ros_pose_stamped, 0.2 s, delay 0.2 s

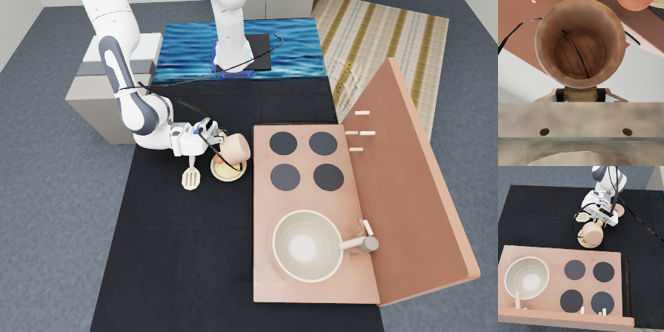R 503 -17 135, 8 99 7, -83 11 -54, 36. Camera 940 91 770, -46 -3 -89, 1 100 -4
pose: {position: {x: 0.5030, y: -0.0175, z: 0.1346}, orientation: {x: -0.584, y: 0.351, z: 0.323, w: 0.657}}
gripper: {position: 0.0359}

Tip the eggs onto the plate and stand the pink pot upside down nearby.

pose: {position: {x: 0.5043, y: -0.0175, z: 0.1365}, orientation: {x: -0.580, y: 0.349, z: 0.322, w: 0.662}}
gripper: {position: 0.0247}
